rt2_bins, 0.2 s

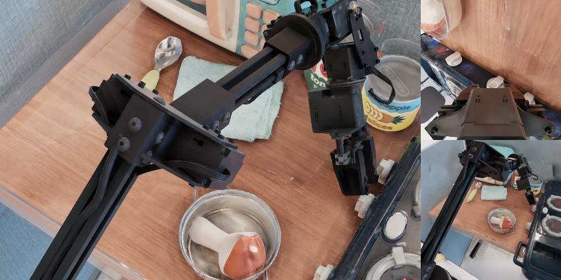R 390 -118 46, -51 -54 -67, 80 0 -60, 35. Camera 44 -174 610, 45 30 -84, 56 -83 0

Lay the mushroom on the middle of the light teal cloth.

0 121 145 145 152 95 114 99
